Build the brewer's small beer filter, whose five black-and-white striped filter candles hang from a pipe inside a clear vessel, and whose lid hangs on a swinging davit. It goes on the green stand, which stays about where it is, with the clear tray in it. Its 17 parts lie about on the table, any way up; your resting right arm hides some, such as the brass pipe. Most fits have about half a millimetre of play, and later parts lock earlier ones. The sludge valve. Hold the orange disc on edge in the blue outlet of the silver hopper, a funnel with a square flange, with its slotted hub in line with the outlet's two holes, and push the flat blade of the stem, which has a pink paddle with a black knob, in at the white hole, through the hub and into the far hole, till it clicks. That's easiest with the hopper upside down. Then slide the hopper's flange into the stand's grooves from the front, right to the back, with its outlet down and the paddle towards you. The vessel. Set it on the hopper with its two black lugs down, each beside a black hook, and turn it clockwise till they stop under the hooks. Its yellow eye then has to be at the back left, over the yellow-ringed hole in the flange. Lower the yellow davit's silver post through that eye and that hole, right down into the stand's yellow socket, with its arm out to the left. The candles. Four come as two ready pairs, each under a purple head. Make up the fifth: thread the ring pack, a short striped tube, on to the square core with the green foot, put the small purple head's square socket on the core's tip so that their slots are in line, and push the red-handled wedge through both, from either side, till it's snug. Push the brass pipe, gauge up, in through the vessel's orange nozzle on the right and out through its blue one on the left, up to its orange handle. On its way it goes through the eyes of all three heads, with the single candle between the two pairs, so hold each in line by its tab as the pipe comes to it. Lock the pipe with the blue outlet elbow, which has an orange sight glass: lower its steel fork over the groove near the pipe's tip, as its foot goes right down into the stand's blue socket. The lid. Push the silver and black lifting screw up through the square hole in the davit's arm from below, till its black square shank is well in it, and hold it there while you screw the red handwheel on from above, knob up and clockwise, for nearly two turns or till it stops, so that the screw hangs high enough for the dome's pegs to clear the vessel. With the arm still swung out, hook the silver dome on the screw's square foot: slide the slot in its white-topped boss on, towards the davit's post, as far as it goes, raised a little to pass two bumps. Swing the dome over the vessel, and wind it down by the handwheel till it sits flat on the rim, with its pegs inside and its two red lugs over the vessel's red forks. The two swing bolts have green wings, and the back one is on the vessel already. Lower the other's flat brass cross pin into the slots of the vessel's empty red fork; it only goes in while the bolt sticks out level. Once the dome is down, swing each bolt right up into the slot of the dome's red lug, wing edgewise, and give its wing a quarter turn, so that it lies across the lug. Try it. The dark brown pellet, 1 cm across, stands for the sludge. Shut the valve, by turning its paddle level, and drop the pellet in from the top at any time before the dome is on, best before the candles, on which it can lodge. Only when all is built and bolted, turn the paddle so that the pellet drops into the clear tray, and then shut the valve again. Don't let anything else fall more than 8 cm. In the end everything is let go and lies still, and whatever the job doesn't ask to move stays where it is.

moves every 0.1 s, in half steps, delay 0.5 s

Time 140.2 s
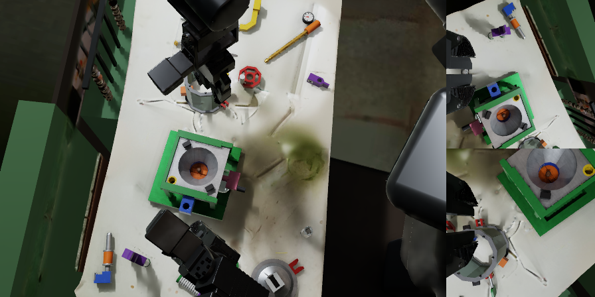C573 R492739354499600497437501578021e549642387 L482720272469588535561490578006e515649170

R507508514502506499500e501482497
R502502513
R500502504
hold
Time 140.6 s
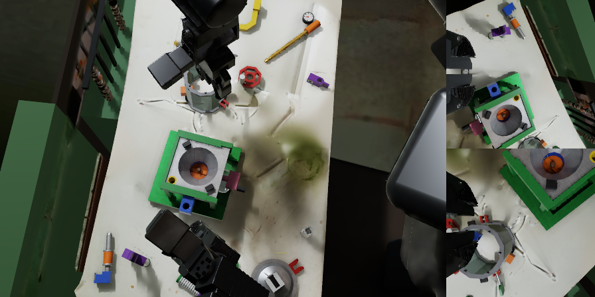C573 R493740358499600499441500581021e549639387 L482720272469588535561490578006e515649170

hold
R499520498
R499538498
R504544500
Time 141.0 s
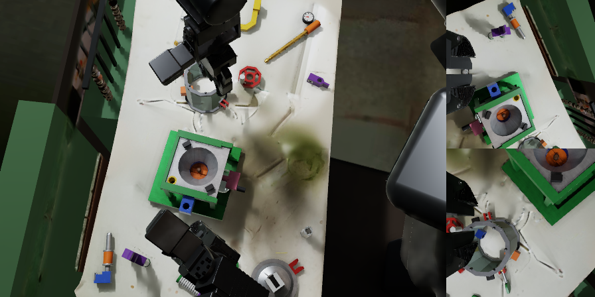C573 R494741360500600500443499582021e549638387 L482720272469588535561490578006e515649170

R505536502
R503522501
R502518499e493498495
R502518499e492498493
R503516501
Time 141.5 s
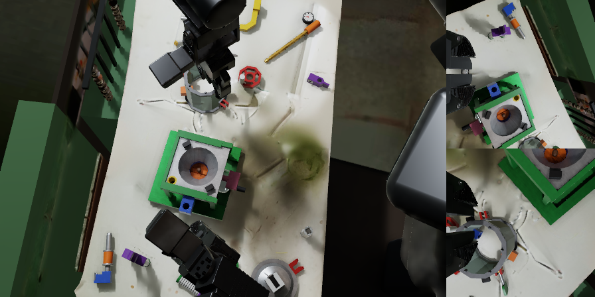C573 R493744360499600500443499582021e548639387 L482720272469588535561490578006e515649170

R503514501
R502518499
R502520499
R502514499
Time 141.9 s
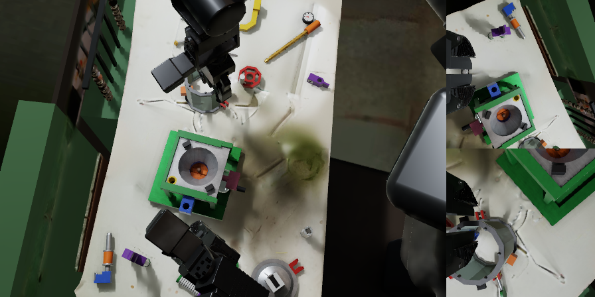C573 R493750360499600500443499582021e547641386 L482720272469588535561490578006e515649170

R502508499
R502504499
R502504499
hold
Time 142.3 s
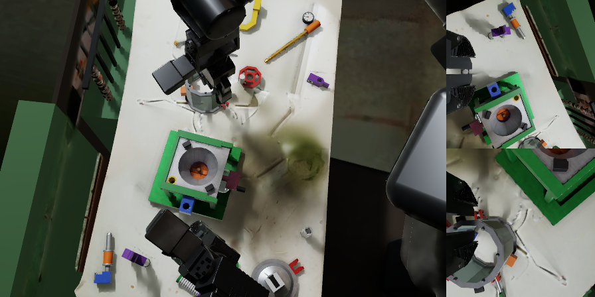C573 R493752360499600500443499582021e547642386 L482720272469588535561490578006e515649170

R504502498
R504502498
R504502498
R504502498
R504502498
R504502498
R504502498
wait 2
R500502500499500498479
R500500500499500498479
R499500503500500500486
